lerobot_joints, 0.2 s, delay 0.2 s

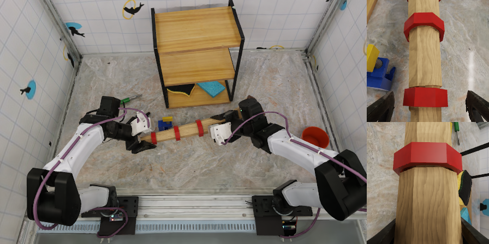R joints 29 73 34 0 -24 -78, 274 -80 124, 43 68 -59, 69 17 71, 54. L joints -9 70 44 -45 45 62, 218 152 136, 12 -73 -67, -98 -19 3, 72. Camera -179 5 951, 49 3 -87, 0 -100 -4
{"right_j1.pos": 29.0, "right_j2.pos": 73.2, "right_j3.pos": 33.9, "right_j4.pos": 0.0, "right_j5.pos": -23.8, "right_j6.pos": -78.1, "right_grip.pos": 56, "left_j1.pos": -9.3, "left_j2.pos": 70.2, "left_j3.pos": 43.9, "left_j4.pos": -45.0, "left_j5.pos": 44.8, "left_j6.pos": 62.2, "left_grip.pos": 75}

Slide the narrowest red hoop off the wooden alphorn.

{"right_j1.pos": 29.0, "right_j2.pos": 73.2, "right_j3.pos": 33.9, "right_j4.pos": 0.0, "right_j5.pos": -23.8, "right_j6.pos": -78.1, "right_grip.pos": 43, "left_j1.pos": -12.5, "left_j2.pos": 70.6, "left_j3.pos": 40.0, "left_j4.pos": -36.5, "left_j5.pos": 41.9, "left_j6.pos": 57.0, "left_grip.pos": 76}
